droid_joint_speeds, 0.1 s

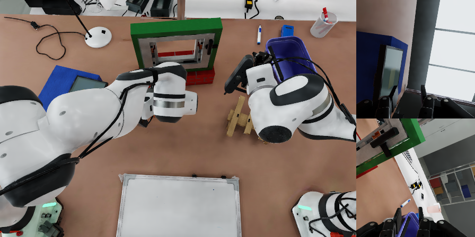R joints 46 -12 -2 -148 -104 135 63, 481 -252 303, 92 -7 -38, 33 -37 87, 31. L joints -74 43 19 -98 36 73 114, 383 279 189, 13 98 -15, -13 17 98, 40. Camera 0 2 927, 38 0 -93, 1 -100 1

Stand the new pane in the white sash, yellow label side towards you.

[0.08, 0.33, 0.11, -0.07, -0.65, -0.38, 0.43, 0.64, -0.05, 0.42, -0.07, 0.19, 0.16, 0.01, 0.21, 0.56]
